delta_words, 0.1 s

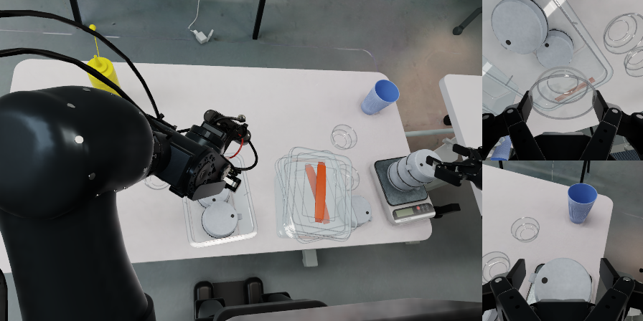R 623 649 302, -27 68 68, 91 -4 40, 87. L 46 678 225, 13 97 22, -87 1 49, 80. Camera 851, 16 92 35, 99 -17 0

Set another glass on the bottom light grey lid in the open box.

R right 2 down 8 near 3 tipnear 1 L right 10 up 1 away 1 cw 1 close 10
